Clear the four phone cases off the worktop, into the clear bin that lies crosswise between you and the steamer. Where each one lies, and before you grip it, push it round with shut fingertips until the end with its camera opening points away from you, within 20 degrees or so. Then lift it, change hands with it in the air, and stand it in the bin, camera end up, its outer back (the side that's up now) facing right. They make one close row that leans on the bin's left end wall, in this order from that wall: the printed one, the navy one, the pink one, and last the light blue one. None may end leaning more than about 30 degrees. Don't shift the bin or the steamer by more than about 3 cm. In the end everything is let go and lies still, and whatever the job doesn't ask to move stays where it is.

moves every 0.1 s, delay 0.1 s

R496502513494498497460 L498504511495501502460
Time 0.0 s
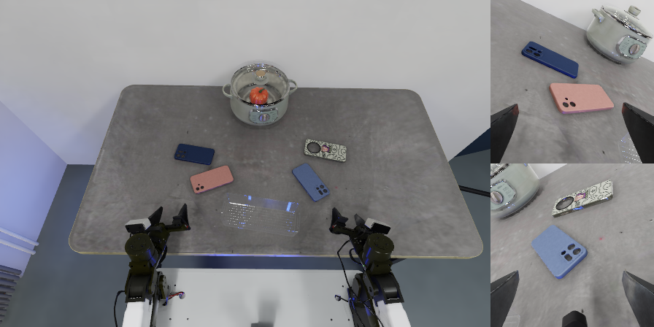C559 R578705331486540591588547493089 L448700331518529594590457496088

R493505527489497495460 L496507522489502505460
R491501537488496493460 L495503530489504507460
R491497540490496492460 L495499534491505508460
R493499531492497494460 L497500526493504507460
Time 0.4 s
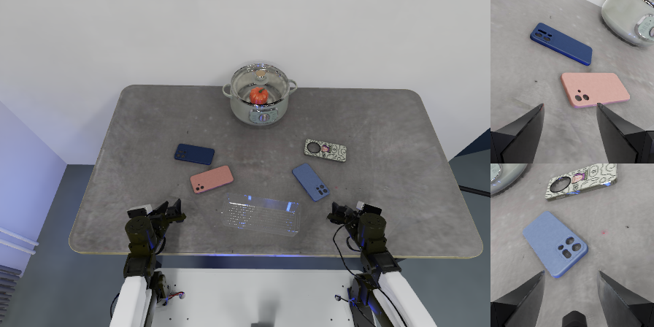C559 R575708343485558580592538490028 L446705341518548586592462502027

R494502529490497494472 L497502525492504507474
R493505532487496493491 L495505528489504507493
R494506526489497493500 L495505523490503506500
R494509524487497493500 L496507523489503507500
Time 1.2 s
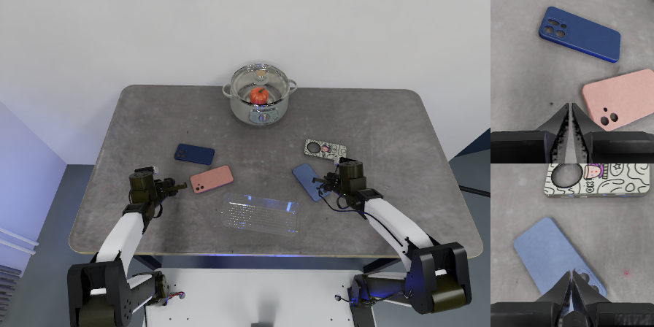C559 R569711366488581557597521489000 L444710360515572568597476504000

R495509521487496493500 L495509520488503506500
R495511520486496493500 L496511519487503506500
R494511526483496492500 L496511523485503507500
R495511521486497493500 L496510519488503506500
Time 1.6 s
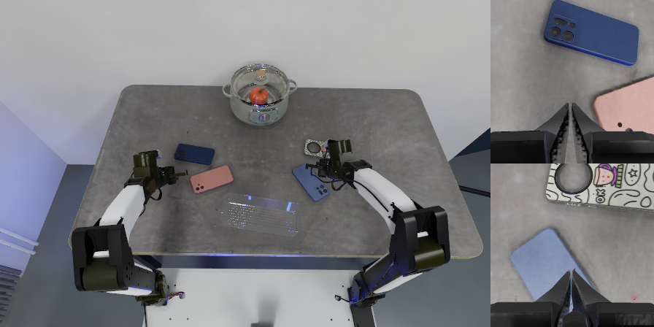C559 R565713378492590543599512492000 L442713371511583555599484504000

R496512517485497493500 L496511517488503506500
R496511518485497493500 L496511518487503506500
R496511518486497493500 L496510518488503506500
R498511508489498494500 L497508510490503504500
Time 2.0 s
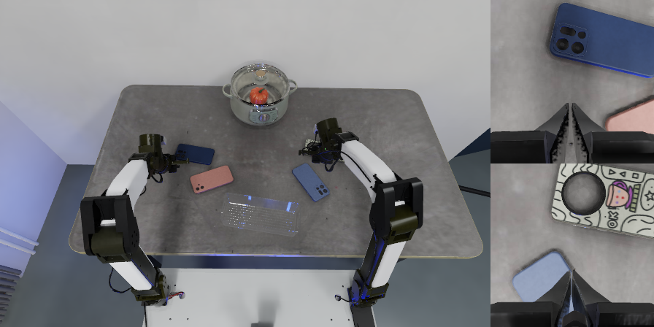C559 R563715387497596529600505494000 L440716379506590543600491503000

R499510506491498495500 L498507507492502503500
R499509507492498496500 L499507507493502503500
R499509507492499496500 L499507507494502503500
R500509503493499497500 L499507505494502502500
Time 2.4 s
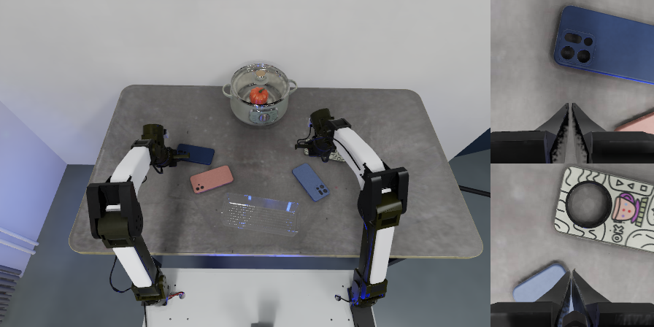C559 R562716392500598521600501496000 L439717382504593535600495502000

R500509502493499497500 L499506504495502502500
R500509503494499497500 L499505504495501502500
R499509503494499497500 L499505504496501502500
R499509503494499497500 L500505504496501502500
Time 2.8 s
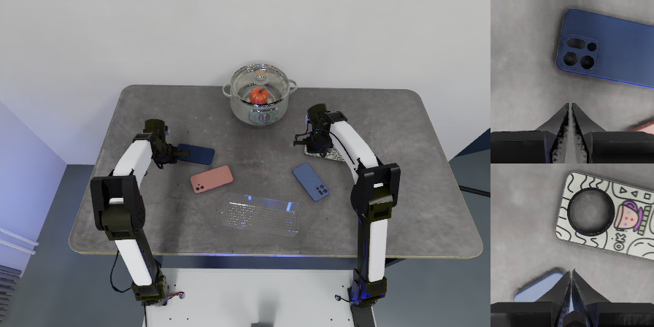C559 R561717394502599517600499498000 L439718385502595532600497501000

R500508500495499497500 L500505502496501501500
R501509497496500498500 L501505500497501501500
R501508497497500498500 L501504498
R501507498 L500504499
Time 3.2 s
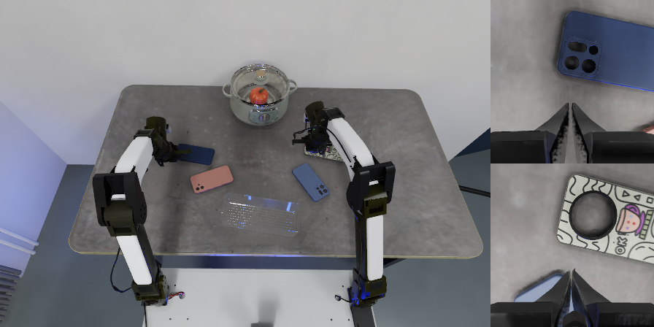C559 R561717395503599514600498498000 L439719386502596529600498501000

R501508497 L500504499
R501508497 L500504499
R501506498 L500502499
R501503499
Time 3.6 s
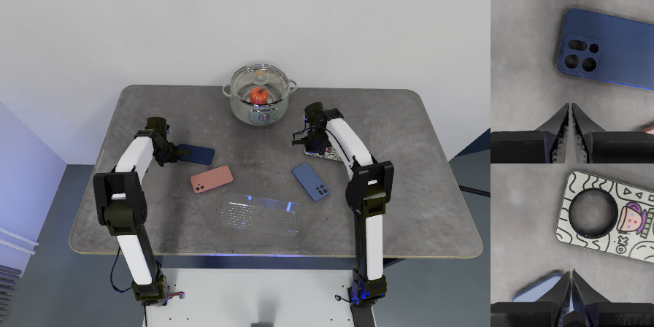C559 R561719394504599512600496499000 L439719385502596528600498501000

hold
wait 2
R500503501500505501500 L501512503
R499506501500510502500 L502523505500501499500
R499508502501516503500 L502525504
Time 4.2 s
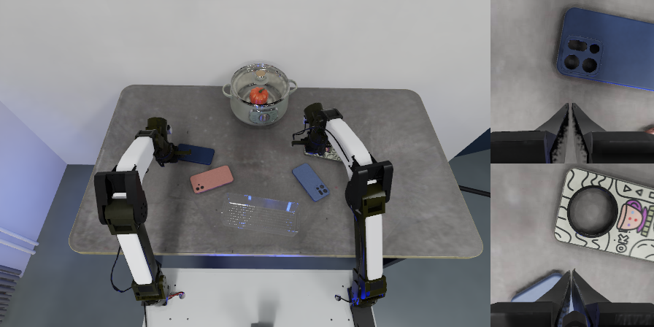C559 R561720394504599512600497494000 L439724386502596528600498500000

R498509504502519504500 L501519504
R498509505502520504500 L501511505
R497510504501520504500 L501509504
R498509503501519503500 L502505507
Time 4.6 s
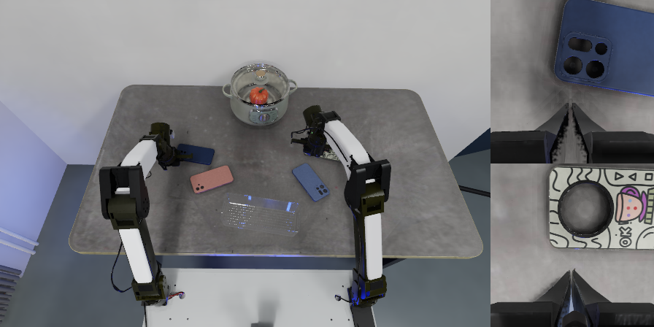C559 R562723396503599512596500471000 L439729387502596528600498500000

R498508503501518503500 L504503511
R498509503502511502500 L505501520500500497500
R499512502501505501500 L505501526499500494500
R500511502 L506501526497500493500
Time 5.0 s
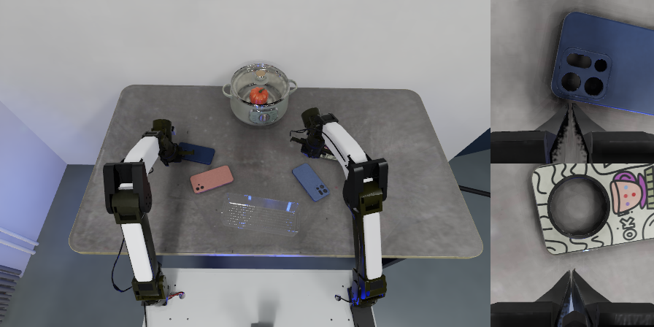C559 R562727396503599512591502458000 L440730395504596528600496498000

R500510503 L508501524496501493500
R500508502 L509502519496500493500
R500506503 L510502516496500493500
R501503506 L512502518499500493500
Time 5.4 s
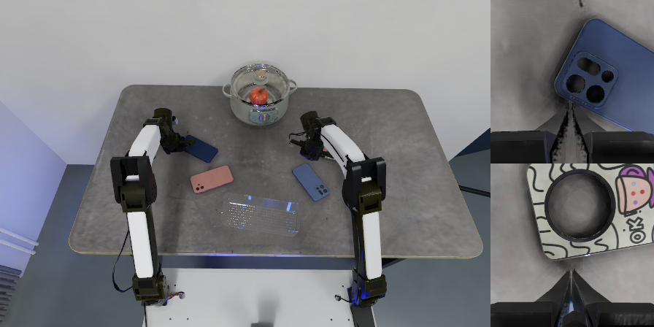C559 R562731396503599512591502458000 L442729404511596525599489498000

R502502508 L515502521502500493500
R504501519505501498500 L521502526507500492500
R506500528509501495500 L526501529512500490500
R510500534513501492500 L518488520509500493500
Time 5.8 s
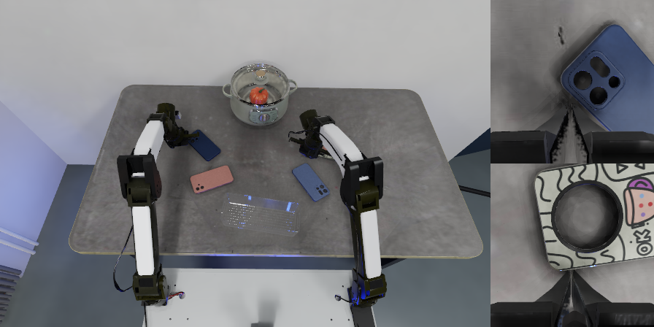C559 R562731402505598517590503457000 L448729413519593533598481496000

R513499536515501490500 L509477509504500496500
R515499536515501491500 L502468502
R517500535514501493500 L500466499
R519500533513500495500 L500477498
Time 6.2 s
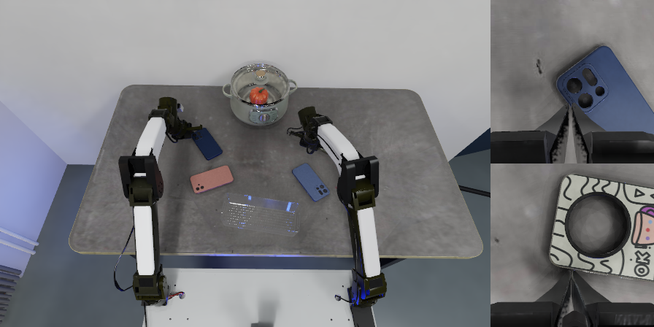C559 R566731415515593533591501458000 L451720416521591536598479495000

R523500531512500495500 L501490498
R516500520508500496500 L500498498
R507490509503500498500
R502483502
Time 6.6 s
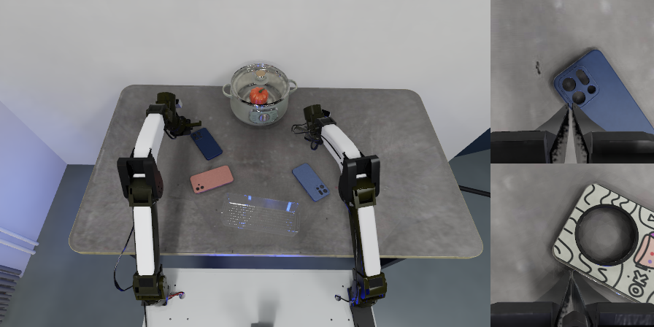C559 R572730422519589542590501457000 L451717415522591536598479495000

R500480501
R500483499
R500483500
R500485500
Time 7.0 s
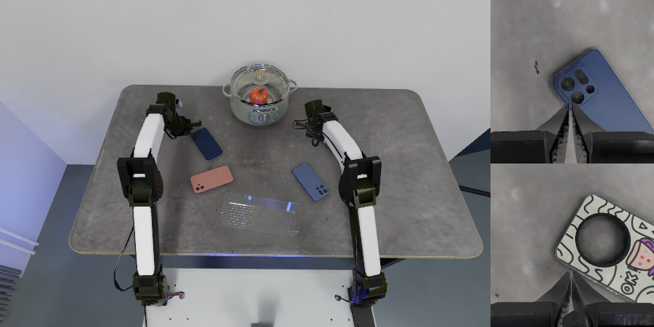C559 R572724422519589542590501457000 L451717415522591535597478495000

R501487500
R501488500
R500488501
R500488501
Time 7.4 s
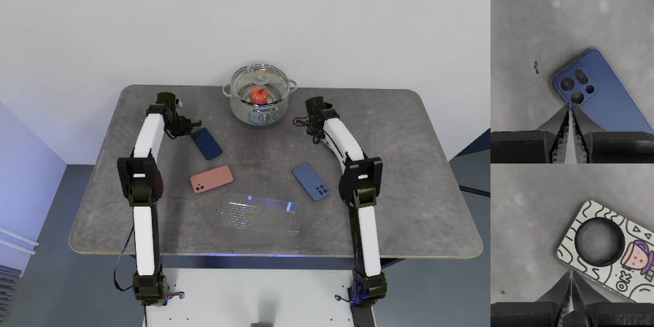C559 R572720422519589542590501457000 L451717415522591535597478495000

R500490501
R501494500
R501496500
R500498500
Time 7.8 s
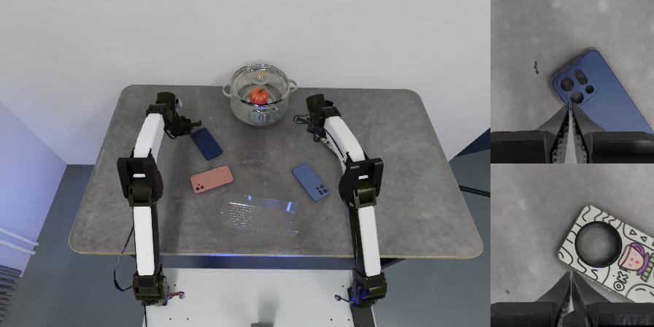C559 R572719422519589542590501457000 L451717415522591536597478495000

R500497501
R500496501
R500496501
R500497501
R500497501
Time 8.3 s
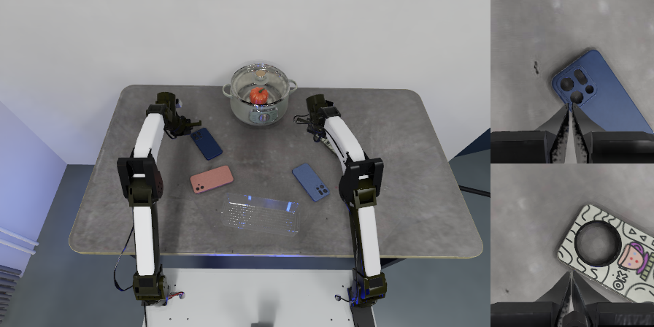C559 R572719422519589542590501457000 L451717415522591536597478495000

hold
hold
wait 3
R514503498501495504500 L511503498501498506500
R527505495501490507500 L523506495502497511500
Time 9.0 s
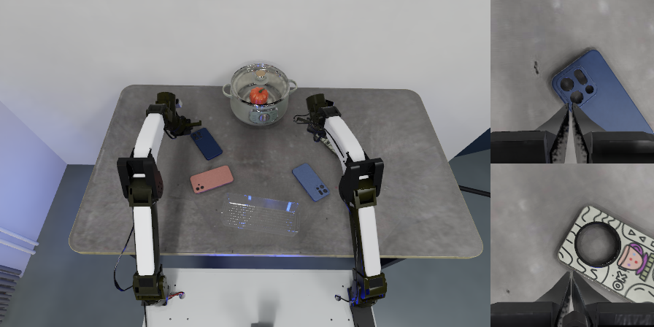C559 R572719421517589542591501460000 L451718415521591536598479497000

R537505497501487510500 L532507495504497515500
R537505497501485511500 L534507495504496516500
R524505497501486509500 L521505497504495513500
R521505496501486510500 L519505497504495513500
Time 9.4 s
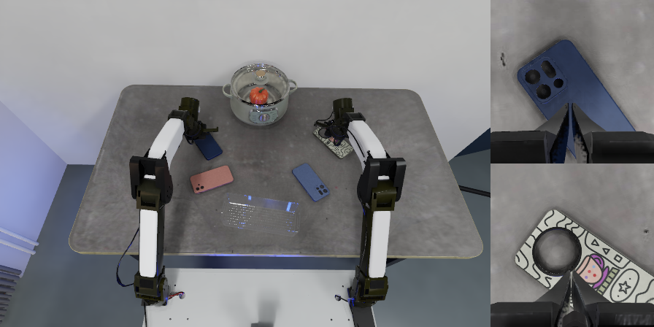C559 R588721419501590544595512472000 L465721412503592539600497498000

R523505495501484511500 L522506496504495515500
R523505495500487510500 L519505496503495514500
R527506494500487509500 L524508495503496514500
R525509492500484510500 L523511494502495515500
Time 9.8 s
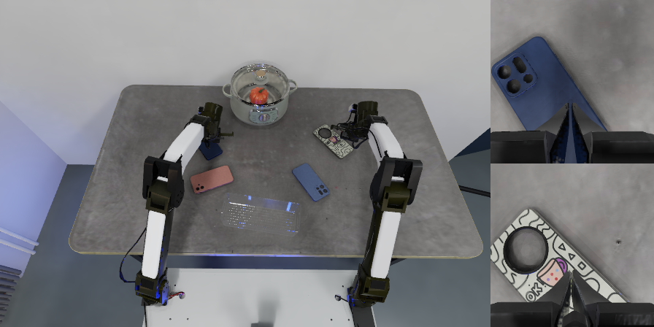C559 R598721418486588545596523487000 L475722411488589544599513502000

R519511491499485510500 L517510495502495514500
R525510491499486510500 L522510493502495514500
R526509491499485511500 L523509493503495515500
R514508491499488509500 L512509494501495512500
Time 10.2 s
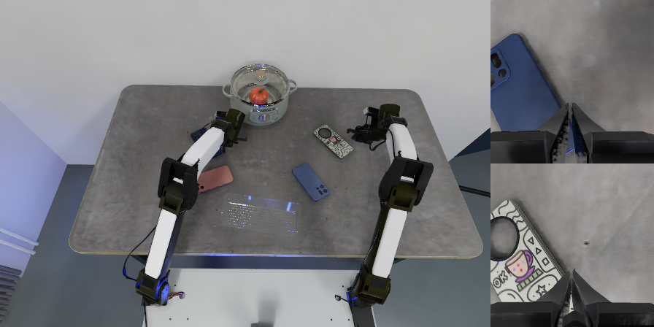C559 R608723416469585542594533503000 L484726409471583547595529507000

R504513491497494506500 L503512495498497507500
R491515496496496504500 L493515498497497504500
R488514497497497504500 L490515499498497504500
R492513495498498504500 L493513497499498503500
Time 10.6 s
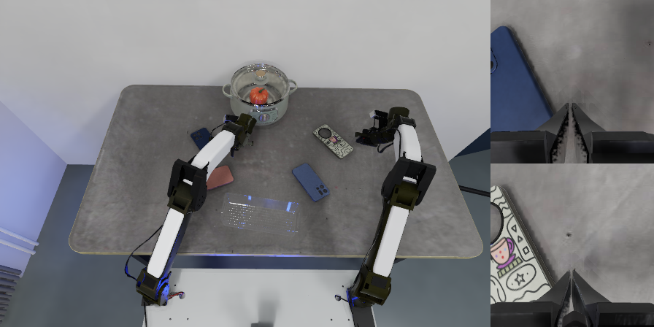C559 R610727413465586537593536506000 L485729408466583544594534508000

R491507494498498504500 L492508495497498503500
R488502494497498504500 L489505493494498504500
R480500486493497504500 L478503486490497505500
R472499479488496505500 L470506478486496506500
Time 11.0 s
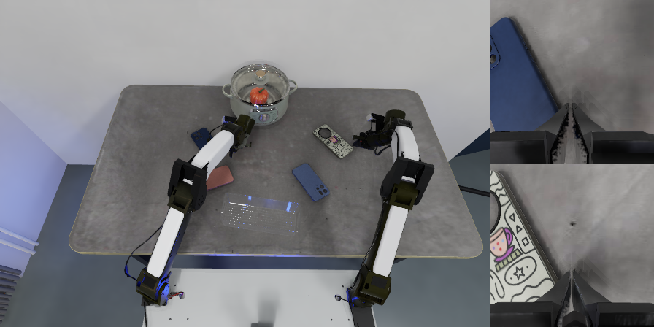C559 R607729411462587533592538506000 L482731406463584539593537507000

R468499477485496503500 L463505477484496503500
R468501476484497501500 L457505475483497502500
R468504478484498498500 L457504479483498499500
R467505479485499496500 L459504482483499497500
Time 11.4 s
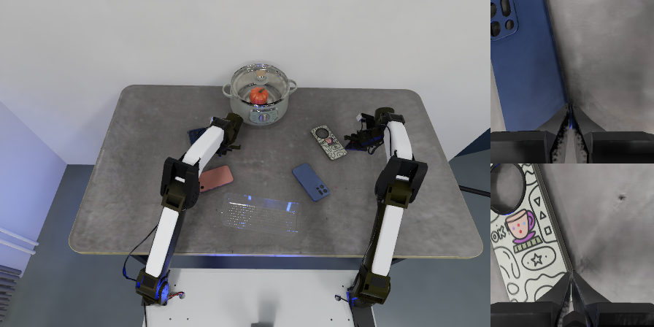C559 R597728405463591518593537504000 L469731400463590523593537505000

R464505481487500496500 L475491489490500498500
R465505483490500497500 L491476494497501499500
R477493488493500499500 L502466498503502500500
R489481492495501501500 L502466498504501500500
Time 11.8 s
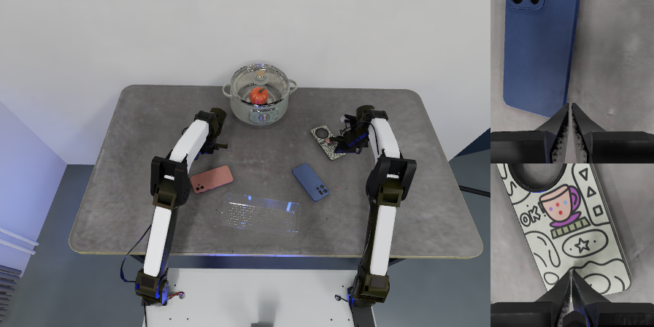C559 R584728400468594507595532503000 L463724397465592517594534504000

R493482500500502497500 L499480498
R491492503503503493500 L498493497
R484495510507503490500 L498501497
R480493516510503489500 L498501498
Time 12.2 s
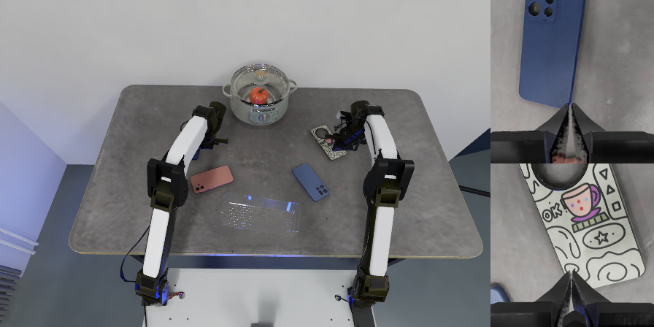C559 R582723402477597511597523502000 L463719397466592519594534504000

R489495512507503493500 L498501498
R492497510505503493500 L499501498
R493498508505503493500
R491496509506503493500
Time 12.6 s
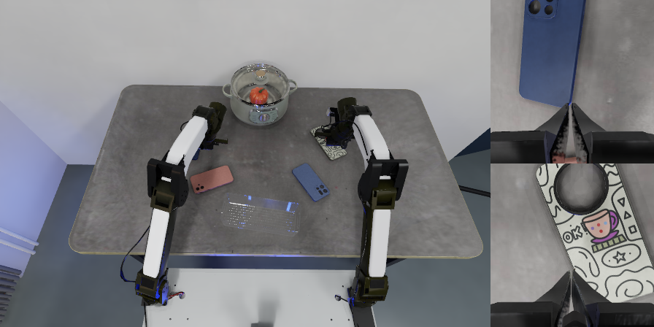C559 R578721406489597520599511501000 L463719397465592519594534504000

R490496507505501496500
R494497506503502496500
R496499505503502496500
R496499505503502496500
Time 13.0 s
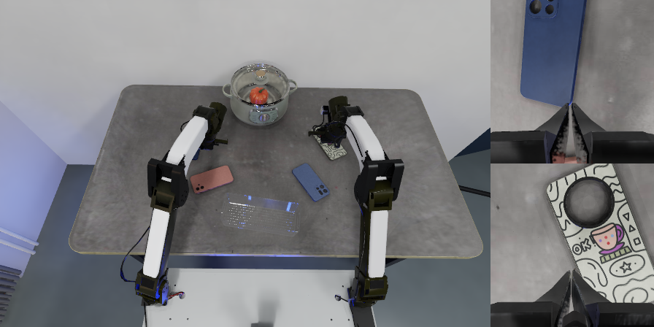C559 R575719409496596526600505500000 L463719397465592519594535504000

R493500504503501497500
R493498505503501497500
R496499504502501498500
R498499502
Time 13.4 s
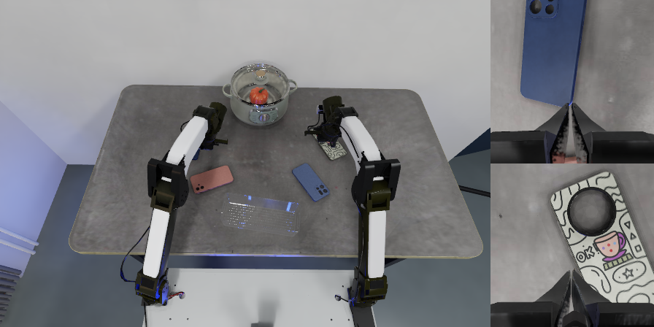C559 R572718411500595530600500500000 L463719397465592518594535504000

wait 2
R500502499
R500502499
R500502499
R500502499
hold
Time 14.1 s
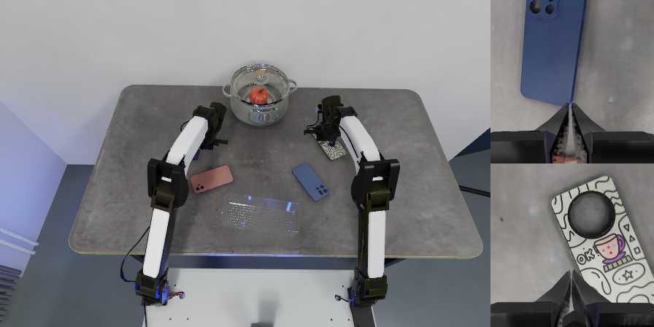C559 R573719411501595530600499499000 L463719397465592518594535504000

hold
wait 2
R512503499500500505500
R525506498499499510500
R537506498499498513500
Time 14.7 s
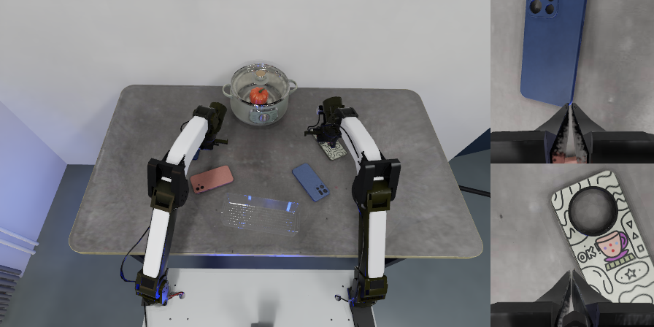C559 R576721410494596528600506499000 L463719397465592518594535504000

R538505498500496514500
R525504498501495511500
R523506498500495512500
R526509497499495513500
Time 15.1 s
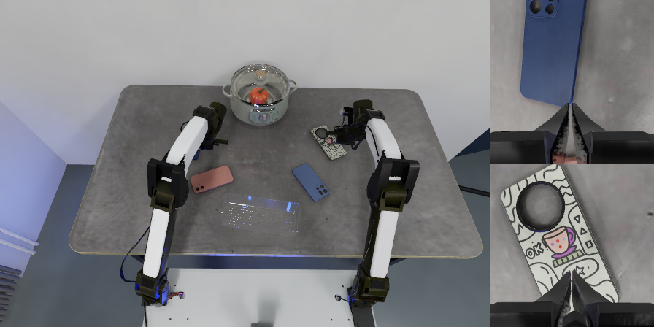C559 R589721410479593529598521501000 L463719397465592518594535504000

R526509495498496512500
R529509494498496511500
R527508495499495513500
R515507494499496510500
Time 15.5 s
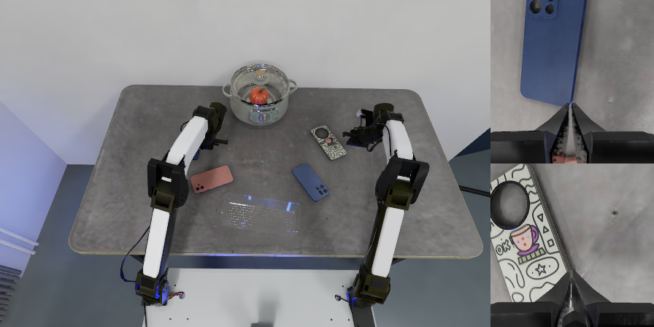C559 R602724409464589528593536504000 L463719397465592518594535504000

R505510494499498505500
R493512497499497502500
R490511499499497502500
R494509499498498501500
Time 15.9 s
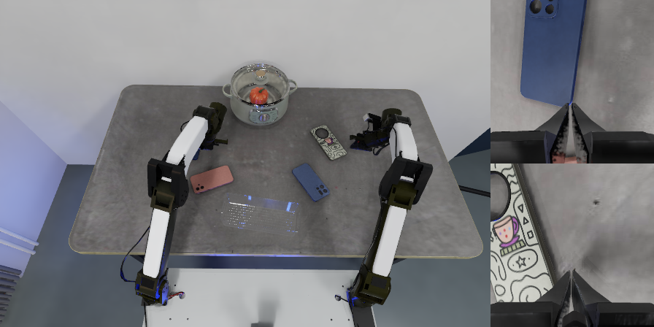C559 R604728407461588526592540504000 L463719397465592518594535504000

R491506497498498501500
R488503494498498502500
R479501490494498499500
R474497487490497496500
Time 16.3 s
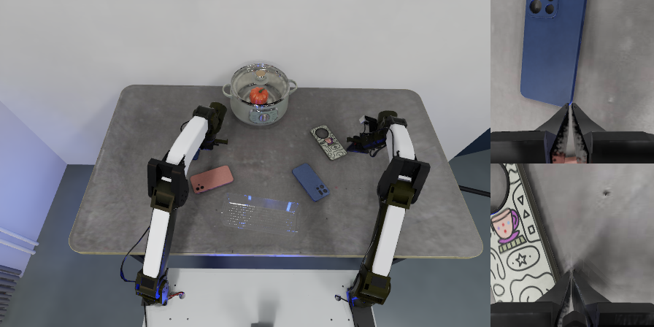C559 R600730406460589522591541504000 L463719397465592518594535504000

R469498485488498494500
R469500484489499494500
R471501485490499494500
R472499488490499494500
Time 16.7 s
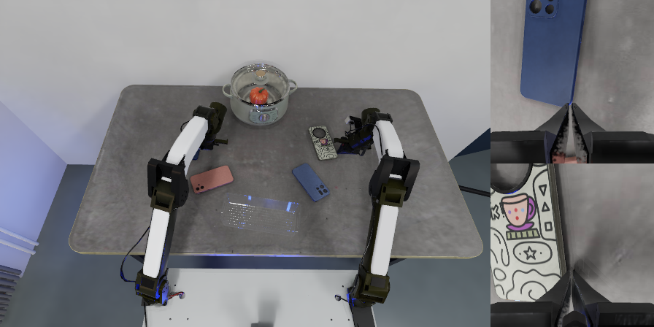C559 R588730401466594509594534501000 L463719397465592518594535504000

R482486492494500496500
R493477495498500498500
R497481500502501496500
R494487506505502492500
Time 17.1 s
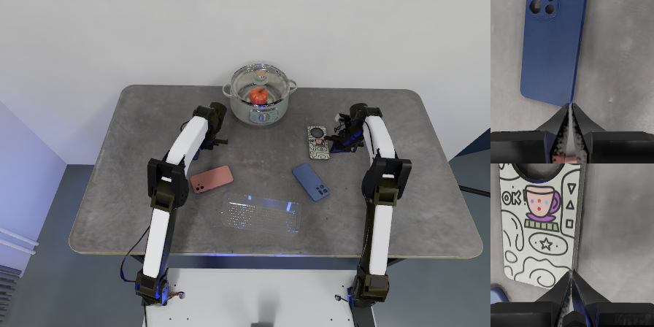C559 R583724401470595507595530501000 L463719397465592518594535504000

R487492512508502488500
R483492515510502487500
R490492512508502491500
R494493511507502492500
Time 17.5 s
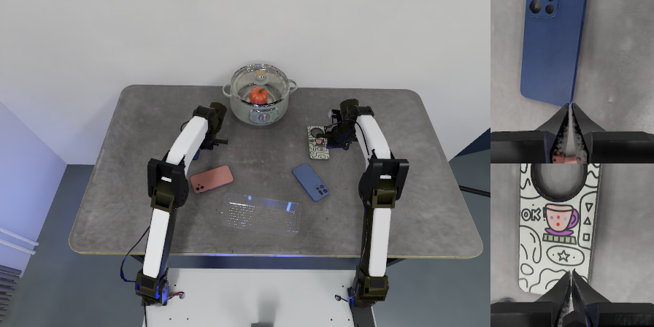C559 R577722405482597517598518502000 L463719397465592518594535504000

R495495510506502492500
R494494510506502491500
R492494508505501494500
R496495506504502494500
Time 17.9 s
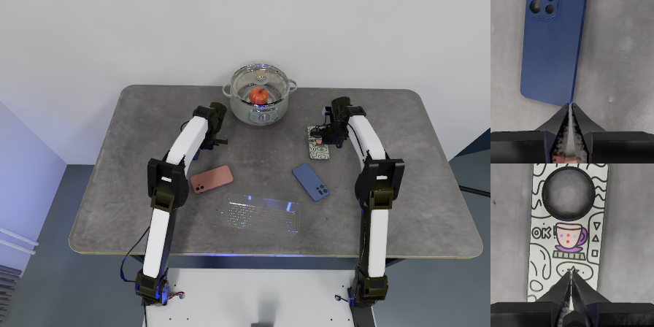C559 R574721408491597523600509501000 L463719397465592518594535504000

R497495505504502495500
R498495506504501494500
R496495506504501495500
R496495506504501495500
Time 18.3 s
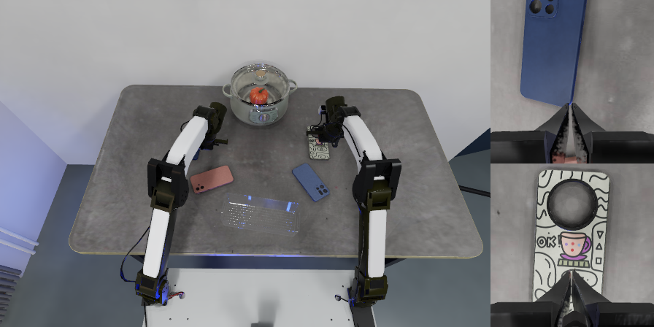C559 R573720410497596527600503500000 L463719397465592518594535504000

R498496504503501496500
R500497502502500497500
R501497501
R501497500
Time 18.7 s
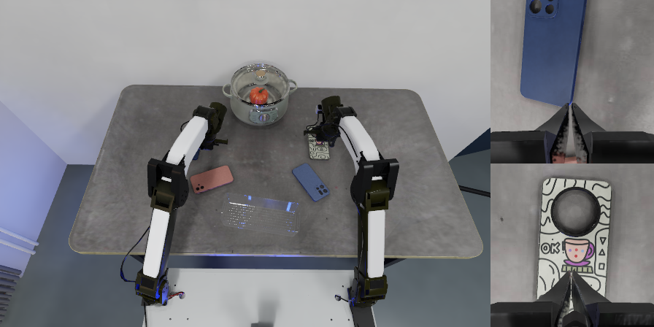C559 R572719411500596529600501499000 L463719397465592518594535504000

R501497500
R501498500
hold
hold
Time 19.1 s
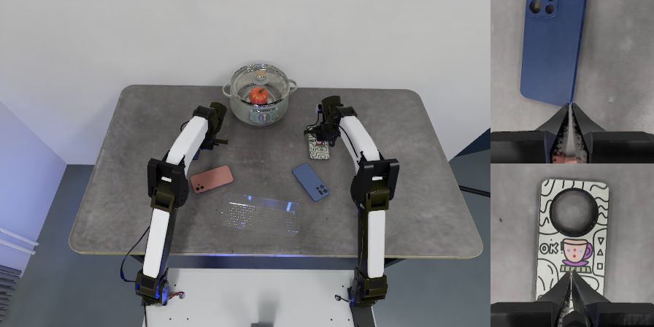C559 R573719411500596530600500499000 L463719397465592518594535504000

hold
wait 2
R500503501500501500540
R500506502500502500540
R500510503500502501540
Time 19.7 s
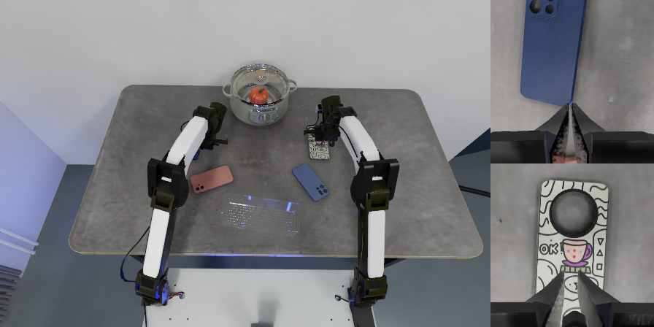C559 R573719411501595530600499499030 L463719397465592518594535504000

R501514503499503501540
R501515503499503501540
R501514503499503500530
R502514505500502500514
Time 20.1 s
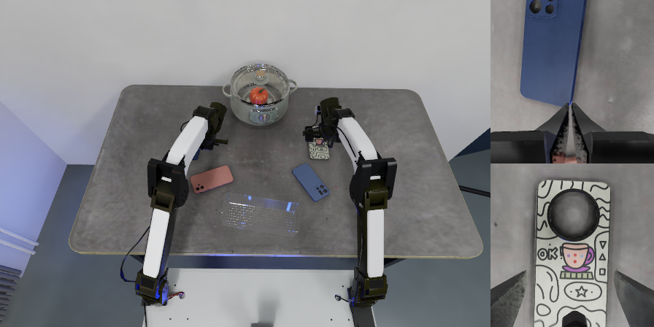C559 R573723413501595530600500496084 L463719397465592518594535504000

R501515504
R501514504
R501510502
R501510502
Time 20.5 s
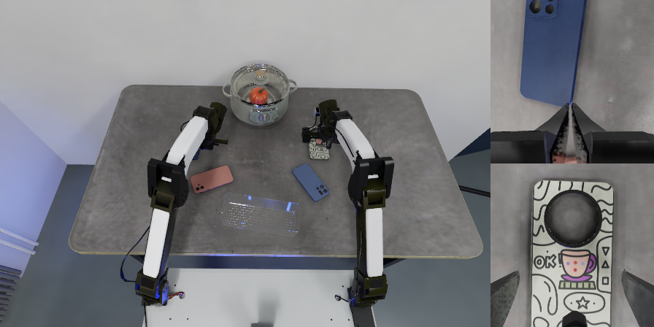C559 R573726414502595530600500496088 L463719397465592518594535504000

R501510503
R502512503
R502512502
R501509502
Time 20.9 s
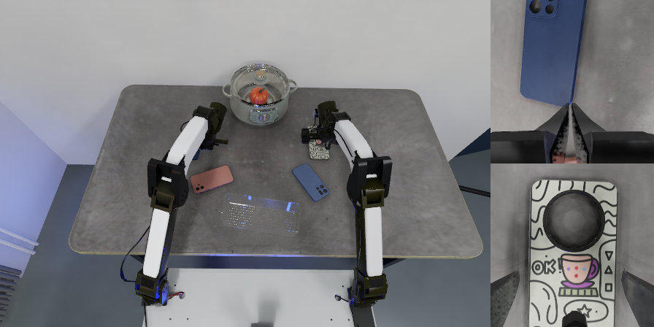C559 R573729415502595531600500496088 L463719397465592518594535504000

R501506501
R501505500
R501504500
R501504500
R501503500
